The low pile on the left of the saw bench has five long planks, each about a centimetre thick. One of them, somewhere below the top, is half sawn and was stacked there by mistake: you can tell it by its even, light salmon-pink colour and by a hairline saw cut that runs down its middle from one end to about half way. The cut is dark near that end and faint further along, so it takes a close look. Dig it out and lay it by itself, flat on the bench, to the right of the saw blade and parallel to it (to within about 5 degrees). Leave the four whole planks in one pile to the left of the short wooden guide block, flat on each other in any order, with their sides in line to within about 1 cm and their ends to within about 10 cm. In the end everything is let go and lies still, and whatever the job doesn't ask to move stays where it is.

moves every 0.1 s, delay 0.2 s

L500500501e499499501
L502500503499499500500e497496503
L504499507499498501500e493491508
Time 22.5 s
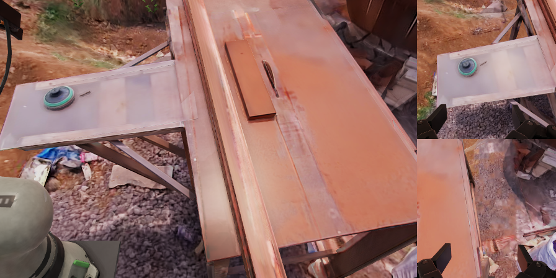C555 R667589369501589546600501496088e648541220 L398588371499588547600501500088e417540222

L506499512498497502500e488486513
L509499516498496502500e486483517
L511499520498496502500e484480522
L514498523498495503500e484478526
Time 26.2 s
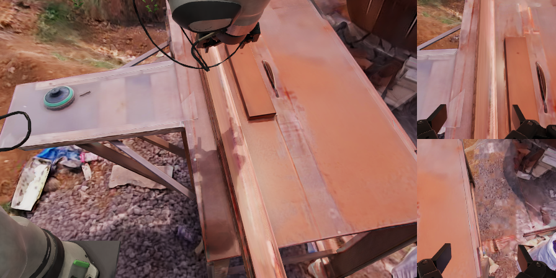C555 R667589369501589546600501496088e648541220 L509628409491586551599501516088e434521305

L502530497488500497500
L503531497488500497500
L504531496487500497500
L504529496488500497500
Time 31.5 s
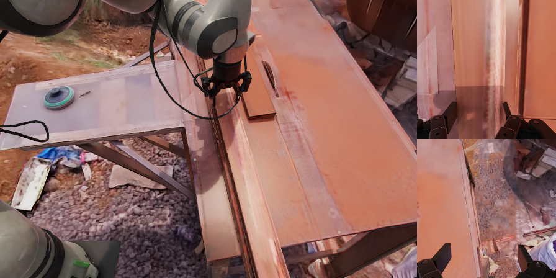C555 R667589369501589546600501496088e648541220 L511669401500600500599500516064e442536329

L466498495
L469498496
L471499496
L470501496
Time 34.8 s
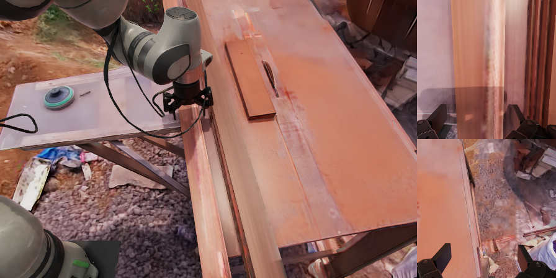C555 R667589369501589546600501496088e648541220 L484682398501600501599499516088e435533329

L510463498
L522476500
L531494501
L534507502
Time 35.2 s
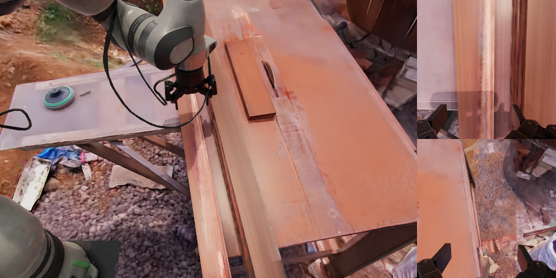C555 R667589369501589546600501496088e648541220 L488668399501600502599499516088e435530325

L530505503
L522498504
L519499502
L516502501
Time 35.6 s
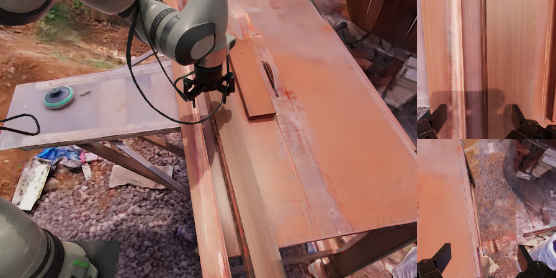C555 R667589369501589546600501496088e648541220 L501669400501600501599499516088e439533327

L513502501
L506500500
L505500500
L505501500
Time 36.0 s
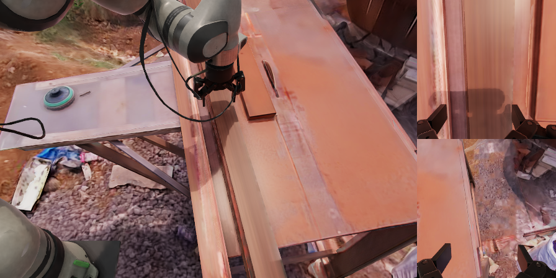C555 R667589369501589546600501496088e648541220 L507670400501600501599499516088e441536329

L507501500
L507501499
L507500500
L507501500
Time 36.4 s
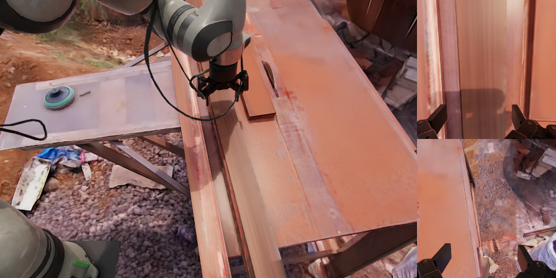C555 R667589369501589546600501496088e648541220 L510670401501600501599499516088e442536329

L504501499
hold
hold
hold
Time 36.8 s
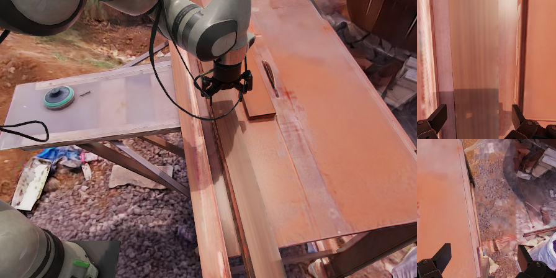C555 R667589369501589546600501496088e648541220 L512670401501600501599499516088e443537330

hold
L497507497
L496513495500499500500
L498511497
L500508500
L500506501
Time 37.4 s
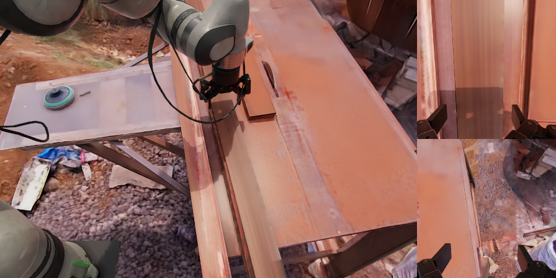C555 R667589369501589546600501496088e648541220 L510674399501600501599499517088e443538330

L500506500
L501505501
L501501501500500500460
L500500501500500500460
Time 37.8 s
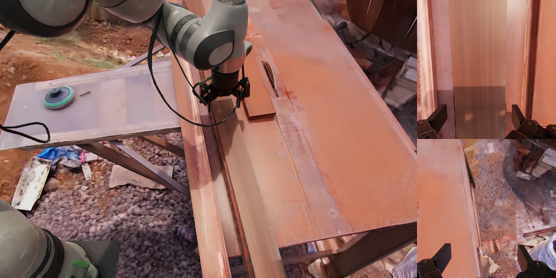C555 R667589369501589546600501496088e648541220 L510675399501600501599499517086e444539331

L500501500500500500460
L500501500500500500460
L500501500500500500460
L500501500500500500460
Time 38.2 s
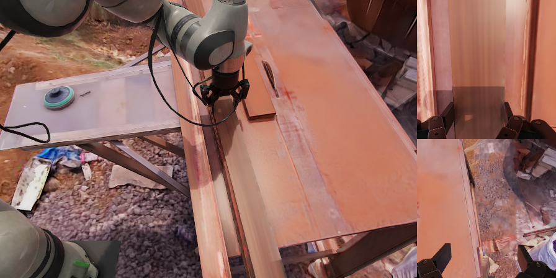C555 R667589369501589546600501496088e648541220 L511675399501600501599499517067e444539331

L500498500500500500460
L500495500
L500489500
L500483500
L500485500
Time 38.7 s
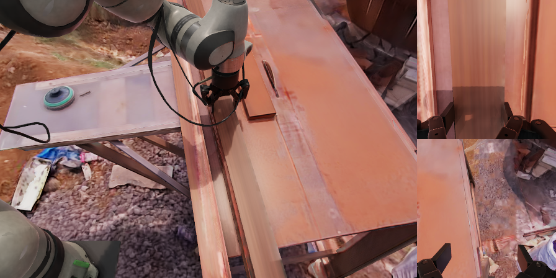C555 R667589369501589546600501496088e648541220 L510673400500600501599500517067e444538330

L501493499
L501500499
L502499500
L502497500
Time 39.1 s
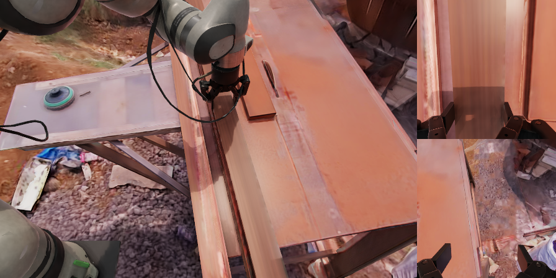C555 R667589369501589546600501496088e648541220 L510672399500600501599500517067e443537329

L501496500
L500497500
L500498500
hold
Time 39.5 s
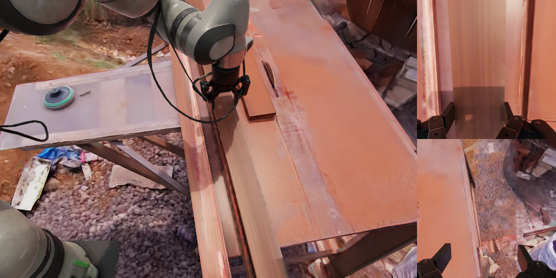C555 R667589369501589546600501496088e648541220 L510671399500600501599499517067e442536329

L501498499
L501498499
L494498499
L486498499
L473499498
L467500497
L477500497500501500490
L478499497
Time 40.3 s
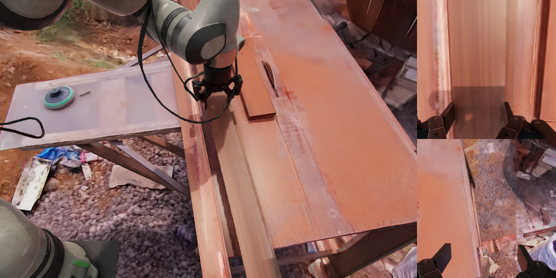C555 R667589369501589546600501496088e648541220 L500671399500600500599500517067e439534328

L477499497
L469499496
L480499499
L490504499500501499490
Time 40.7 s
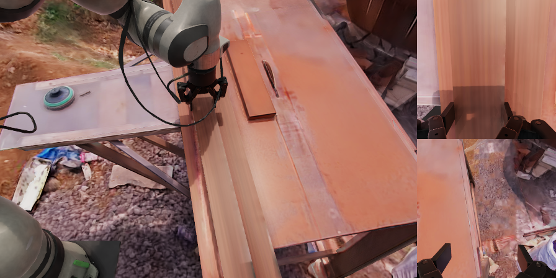C555 R667589369501589546600501496088e648541220 L490671398500600500599500516067e436531326

L493508498
L488510499
L489508501
L494505501
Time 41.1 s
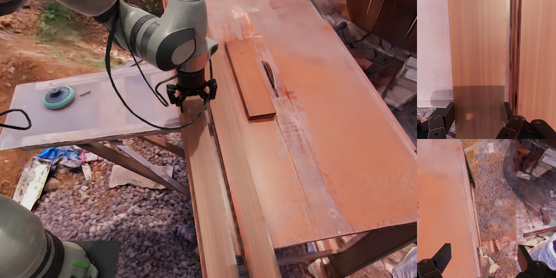C555 R667589369501589546600501496088e648541220 L485673397501600500599500516067e433530326

L498506501501501500490
L499507501
L500508501
L500508501
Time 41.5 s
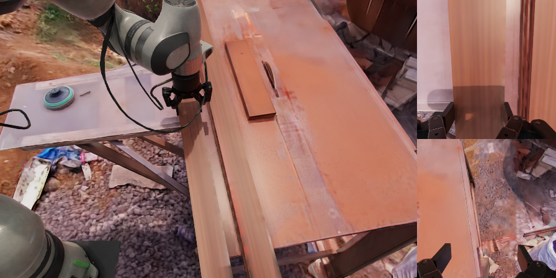C555 R667589369501589546600501496088e648541220 L484676397501600500599499515067e433531327

L501506502
L501503502
L500501502
L500500502
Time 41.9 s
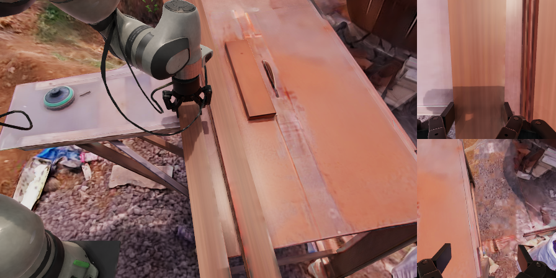C555 R667589369501589546600501496088e648541220 L484678397501600500599499515067e433532328

hold
hold
hold
hold
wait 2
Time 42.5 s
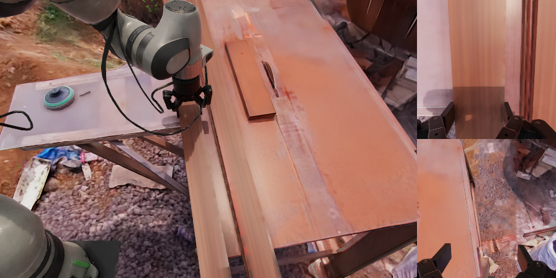C555 R667589369501589546600501496088e648541220 L484678397501600501599499515067e434532328

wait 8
L500501500500499500490
hold
hold
hold
hold
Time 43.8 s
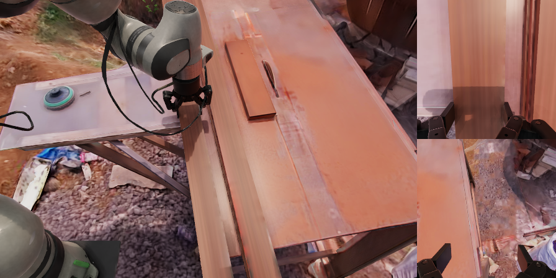C555 R667589369501589546600501496088e648541220 L484679397501600501599499516067e434532328

hold
L499501500
L499502500
L500502500500500500521
L500502500500500500521
L500500500500500500521
L500501499499500500514
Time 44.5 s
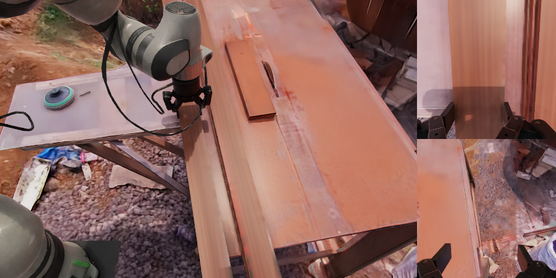C555 R667589369501589546600501496088e648541220 L484679398501600501599499516073e434532328

L500491498499500501506
L500481498
L514481500
L528491502
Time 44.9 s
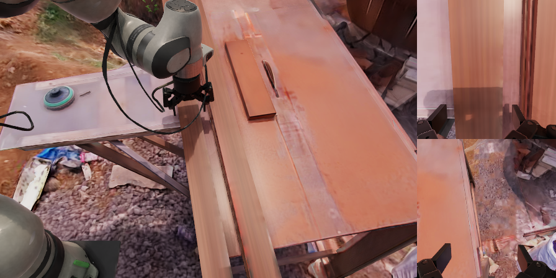C555 R667589369501589546600501496088e648541220 L485673398500600501599500515088e435532328

L533501504
L530503505
L524501505
L522502504
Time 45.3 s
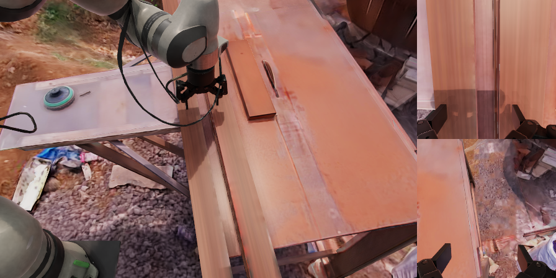C555 R667589369501589546600501496088e648541220 L496672400500600501599500515088e437533328

L519503502
L513503503
L510502502
L509503501
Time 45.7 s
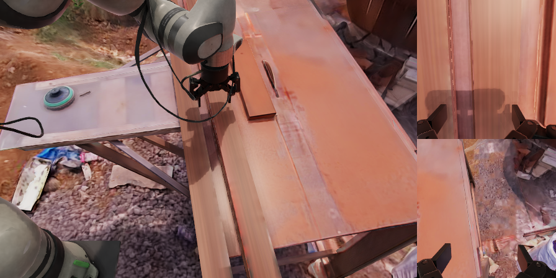C555 R667589369501589546600501496088e648541220 L504671402500600501599500515088e440536330

L508503500
L507503500
L506503500
L507503500
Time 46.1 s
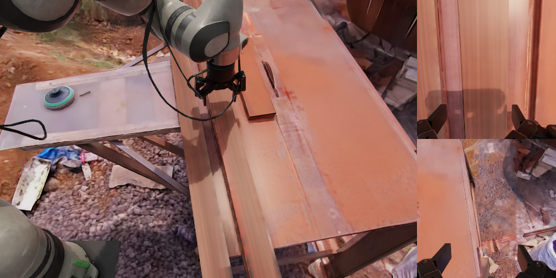C555 R667589369501589546600501496088e648541220 L508671402500600501599500515088e442538331

L506503500
L503502499
L500503499
L499503499
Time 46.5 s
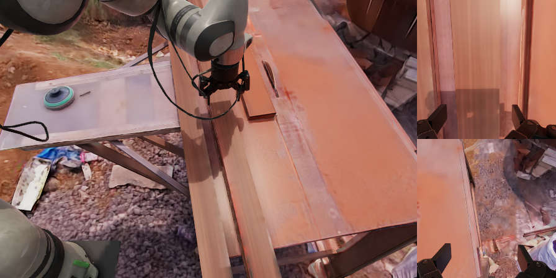C555 R667589369501589546600501496088e648541220 L510671403500600501599500515088e443538331

L499503499
L499503499
L499502499
hold
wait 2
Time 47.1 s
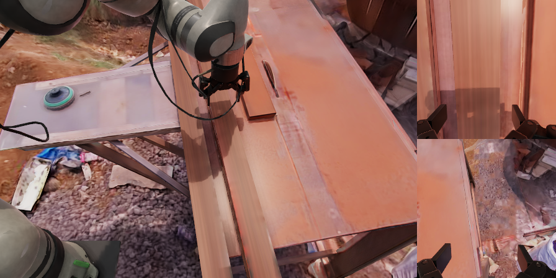C555 R667589369501589546600501496088e648541220 L510672403500600501599500516088e443539332

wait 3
L498508499
L496514498
L497516500
L499511501
L500504501
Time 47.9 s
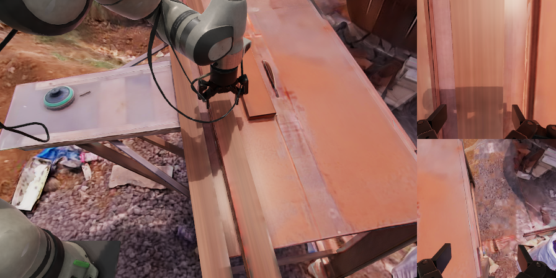C555 R667589369501589546600501496088e648541220 L509677402500600500599500516088e443540333

L501501501
L501501501501500499460
L501501501501500499460
L500501500500500500460
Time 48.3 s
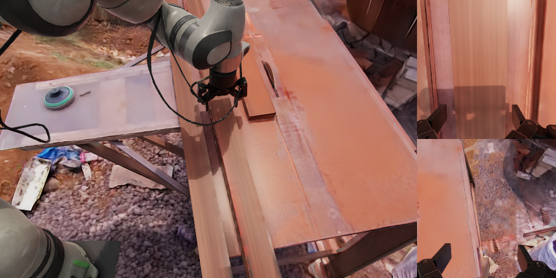C555 R667589369501589546600501496088e648541220 L509678402501600500599499516080e444541333

L499500501500500500460
L500500501500500500460
L500500501500500500460
L500496501500500500460
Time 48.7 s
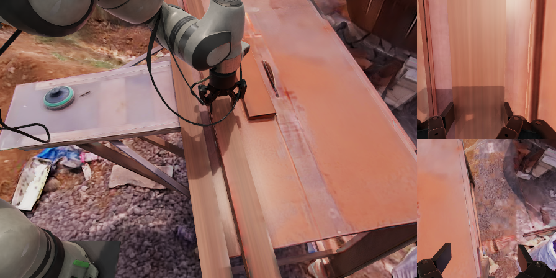C555 R667589369501589546600501496088e648541220 L509678402500600500599499516067e444541333

L500493501
L500486501
L500479501
L500484500
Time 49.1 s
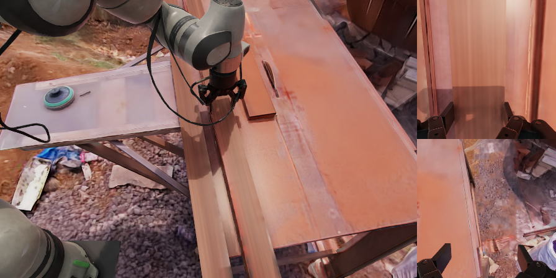C555 R667589369501589546600501496088e648541220 L509675402500600501599500516067e443540333

L500493499
hold
L502499501
L502496502
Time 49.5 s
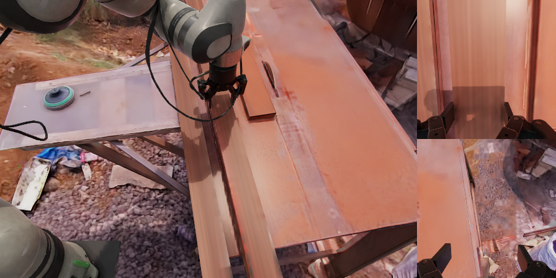C555 R667589369501589546600501496088e648541220 L509673402500600500599500516067e442538332

L501497500
L500498500
L500498500
L491498498
L483498496
L472497494
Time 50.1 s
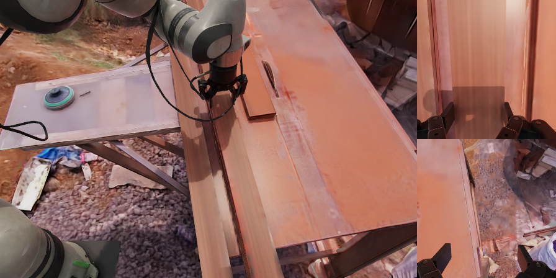C555 R667589369501589546600501496088e648541220 L508673402500600500599500516067e441538331

L467497493
L471498493
L475499493
L481499495
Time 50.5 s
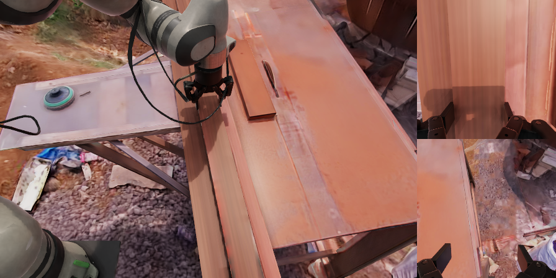C555 R667589369501589546600501496088e648541220 L494673400500600500599500516067e437533329

L482498495
L485498497
L489498497
L492498498
